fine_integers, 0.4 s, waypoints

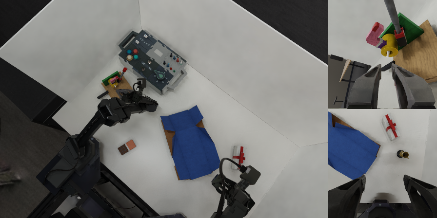R 298 -290 346, 26 0 -97, 2 -100 1, 67. L 337 364 91, -20 95 -24, 49 -11 -86, 17. Camera 205 -39 1269, 17 13 -98, 64 -77 1
29797,-29031,34600,31076,345,4104,6720,33724,36410,9094,-17105,-6085,-1862,1684

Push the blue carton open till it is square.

31889,-25641,32625,30956,1546,2899,6720,32862,35757,11342,-17113,-6089,-2016,1998
